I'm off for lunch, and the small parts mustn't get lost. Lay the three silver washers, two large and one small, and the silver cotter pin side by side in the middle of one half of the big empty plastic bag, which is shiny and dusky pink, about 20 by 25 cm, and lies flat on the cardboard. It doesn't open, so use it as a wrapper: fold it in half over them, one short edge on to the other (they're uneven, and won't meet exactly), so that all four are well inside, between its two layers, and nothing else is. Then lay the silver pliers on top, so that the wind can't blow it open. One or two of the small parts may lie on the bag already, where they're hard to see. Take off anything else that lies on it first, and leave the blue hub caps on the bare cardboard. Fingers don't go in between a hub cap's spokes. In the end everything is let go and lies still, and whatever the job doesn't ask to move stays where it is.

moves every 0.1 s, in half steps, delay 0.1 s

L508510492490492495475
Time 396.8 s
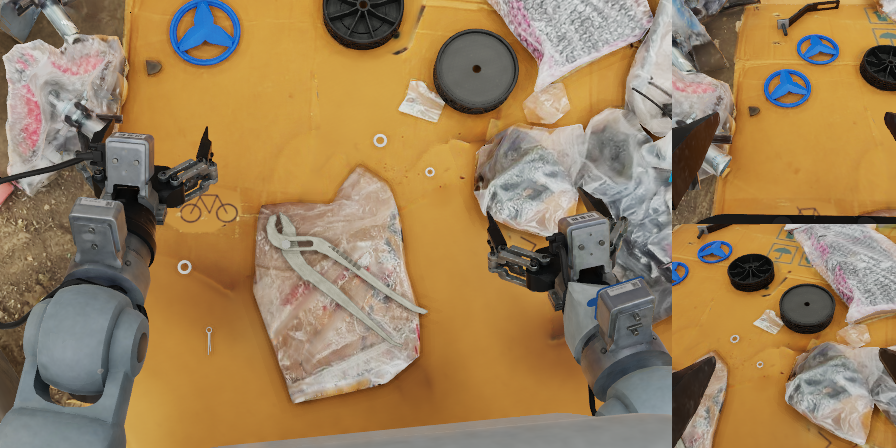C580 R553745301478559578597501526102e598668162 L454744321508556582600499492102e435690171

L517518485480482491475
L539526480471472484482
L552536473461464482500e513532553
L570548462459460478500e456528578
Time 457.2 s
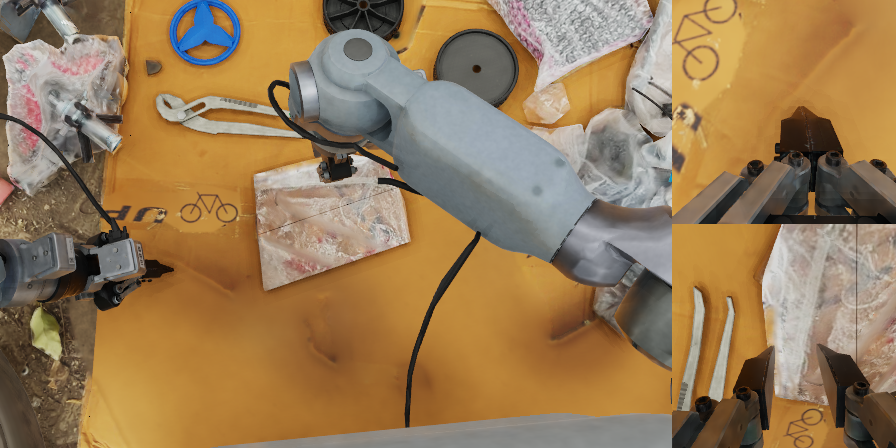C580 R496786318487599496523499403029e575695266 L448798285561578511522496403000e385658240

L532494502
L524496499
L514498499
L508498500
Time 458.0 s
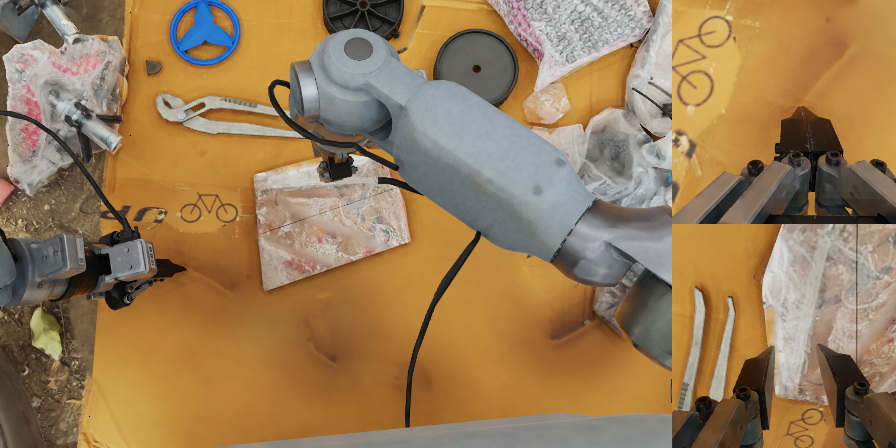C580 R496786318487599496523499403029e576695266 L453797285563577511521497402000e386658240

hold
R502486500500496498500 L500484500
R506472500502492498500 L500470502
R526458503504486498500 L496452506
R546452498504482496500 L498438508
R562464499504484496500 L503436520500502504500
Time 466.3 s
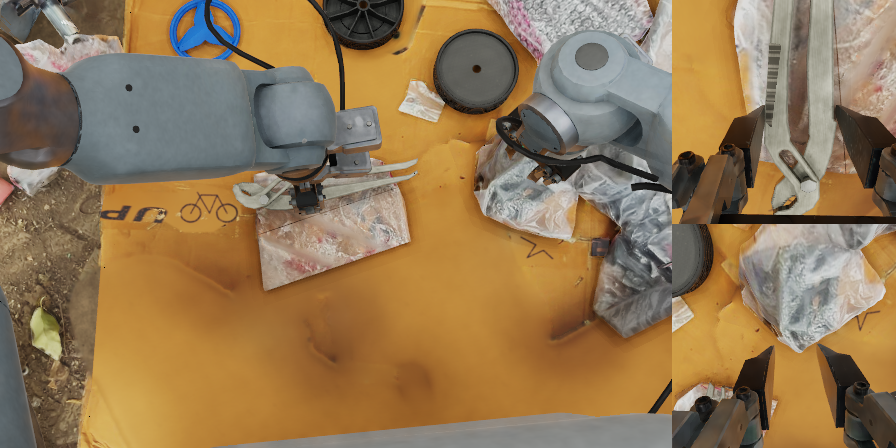C580 R556767314500600501566501425029e628663266 L493788309503600500518499402047e430647292

L517530477
L503528486
L498520492e529490512
L498510498502500500518e529478518
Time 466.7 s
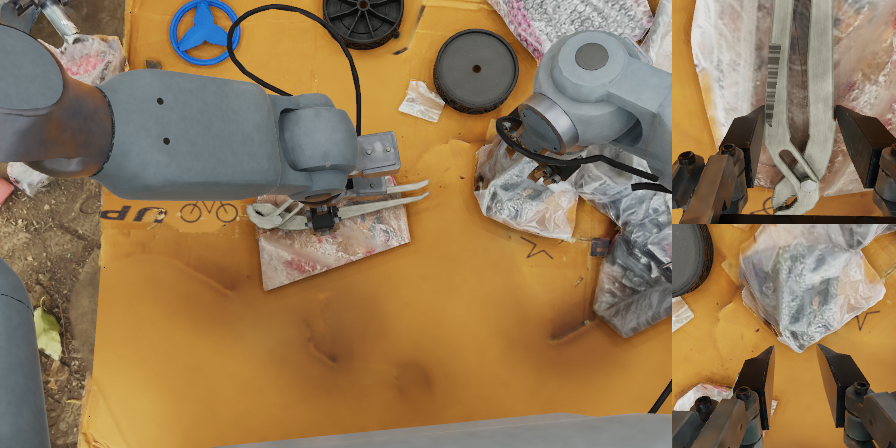C580 R556767314500600501566501425029e628663266 L496792304503600499518498402047e435649293

L492502504504502502518
L492502502502502502515
L496504494498502500505
L496504496
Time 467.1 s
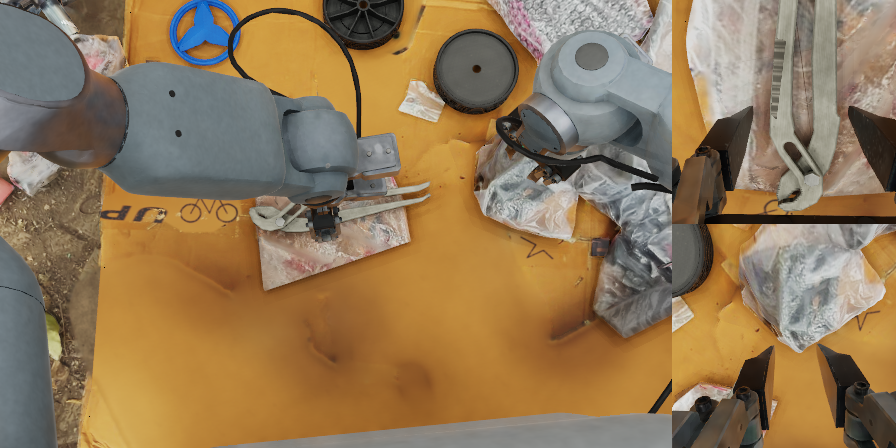C580 R556767314500600501566501425029e628663266 L496793305503600500518500402063e438647295

L494504500
L496502500
hold
hold
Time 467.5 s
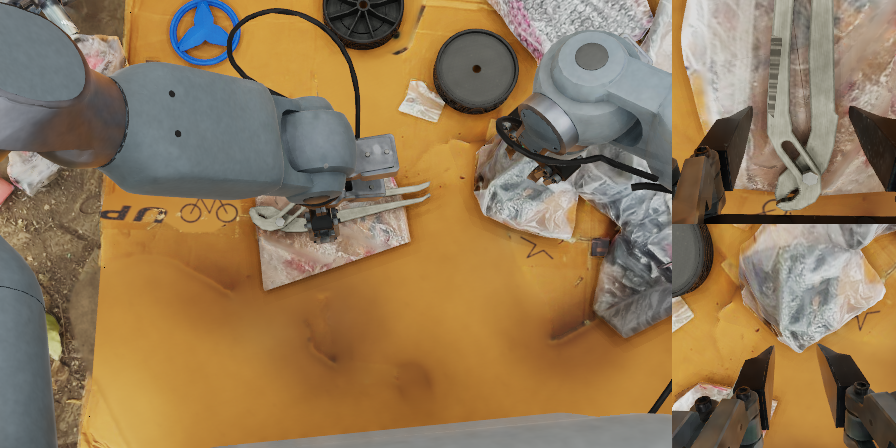C580 R556767314500600501566501425029e628663266 L496793305502600500517499401063e438646295

hold
L500490498
L500480500
L498462500
L500448500e499448516
L486434497e489428515
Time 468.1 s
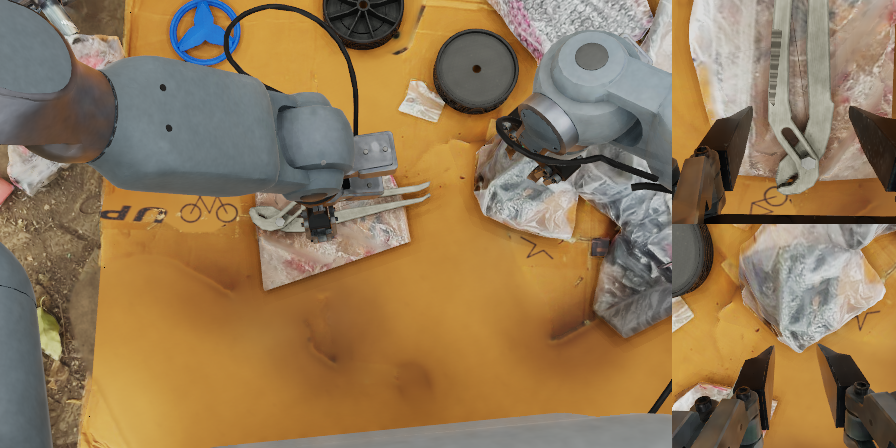C580 R556767314500600501566501425029e628663266 L495788304502600499517499402063e436642296

L468428496
L439442487
L423458482
L411468479e462432492
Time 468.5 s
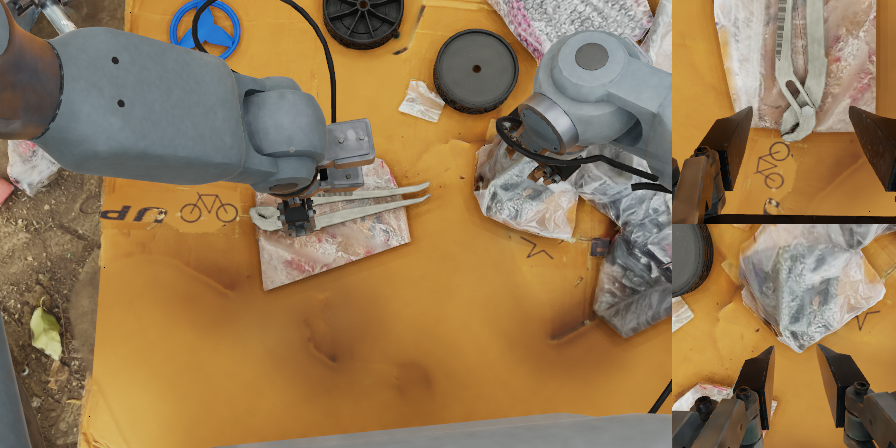C580 R556767314500600501566501425029e628663266 L487776304503600500517500401063e430629297

L413470479e472430493
L415474483
L425480482
L449484485
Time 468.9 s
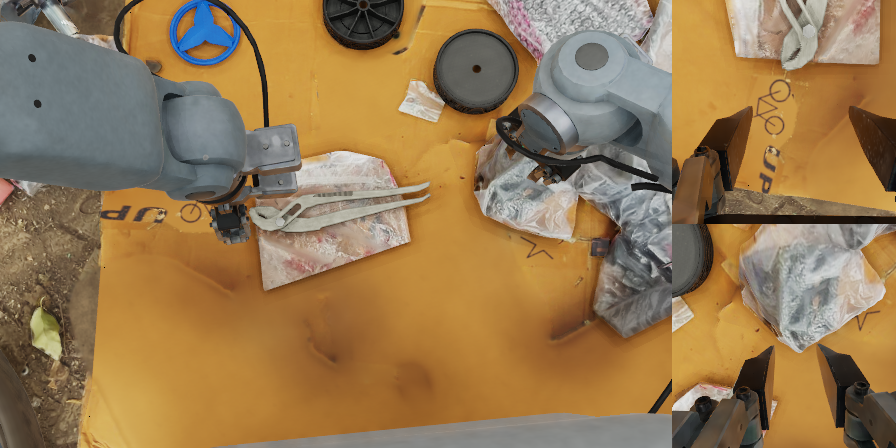C580 R556767314500600501566501425029e628663266 L470771301503600500517500401063e422618295

L460486490e502464500
L482492493e514474507
L490496497
hold
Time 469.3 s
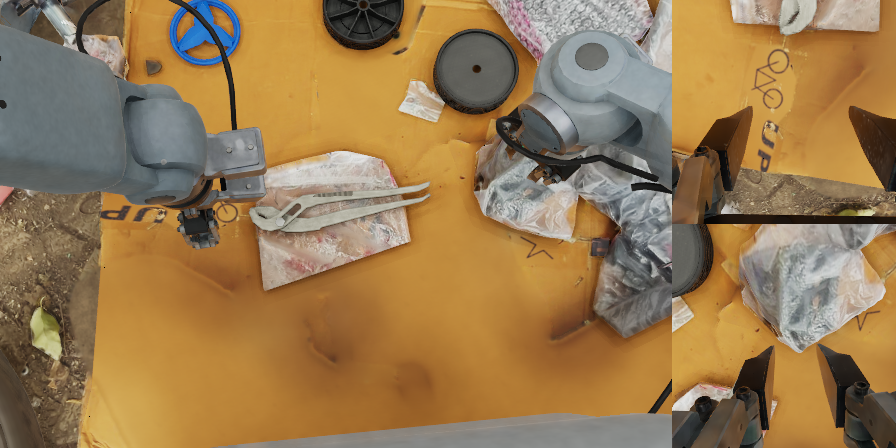C580 R556767314500600501566501425029e628663266 L463769299502600500517499401063e421612293

hold
hold
hold
hold
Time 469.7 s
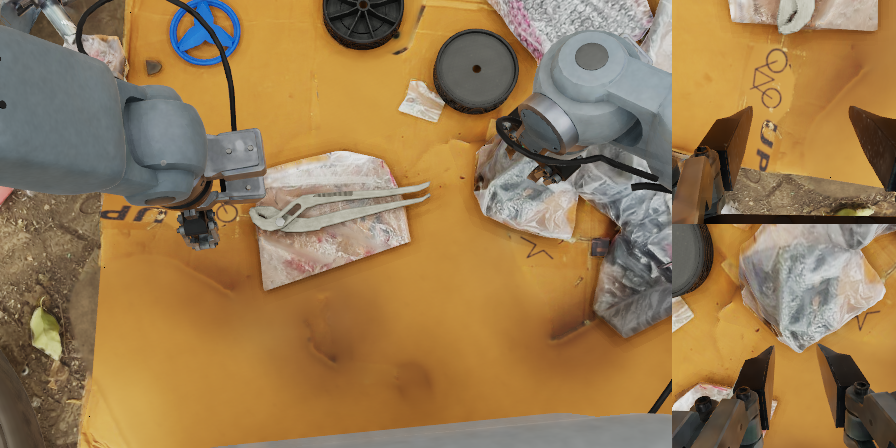C580 R556767314500600501566501425029e628663266 L463769299502600500517499401063e421612294

hold
hold
hold
hold
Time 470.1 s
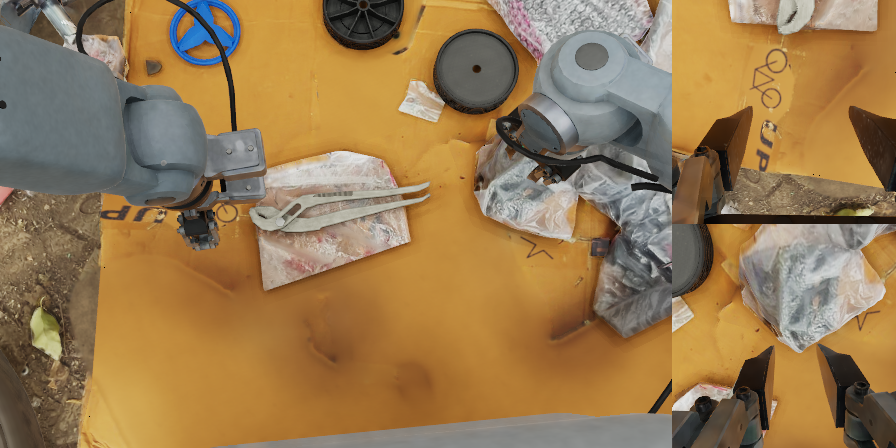C580 R556767314500600501566501425029e628663266 L463768299502600500517499401063e421612294

hold
hold
hold
hold
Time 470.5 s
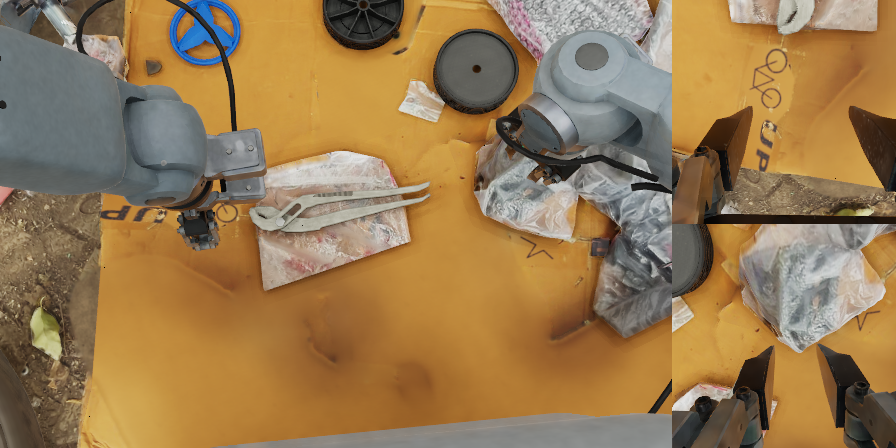C580 R556767314500600501566501425029e628663266 L463768299502600500517499401063e421612294

done
